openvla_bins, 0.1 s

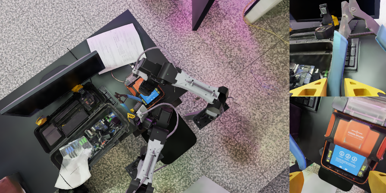R 7 -57 1209, -36 21 91, 47 -80 37, 66. L -66 80 1221, -80 -39 45, 57 -72 39, 16. Camera 1429, 0 -11 -99

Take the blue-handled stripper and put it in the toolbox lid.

128 127 129 132 127 122 187 120 128 126 129 129 121 0
